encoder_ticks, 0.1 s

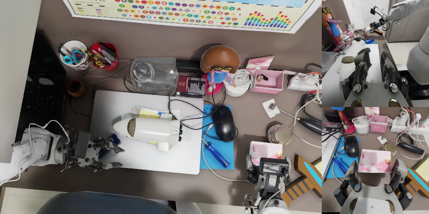R joints -143 -61 111 -134 -59 8 13, 305 -366 87, 90 -4 -44, -1 -100 7, 102. L joints 54 -31 -17 -100 67 -37 41, 262 63 134, -3 -100 0, -100 3 0, 29. Camera 203 -59 1029, 23 2 -97, 9 -100 0
421,1355,3316,521,1374,2143,2199,102,2659,1694,1852,910,2815,1627,2519,29

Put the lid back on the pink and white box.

520,1400,3296,542,1388,2167,2258,96,2659,1694,1852,910,2815,1627,2519,31
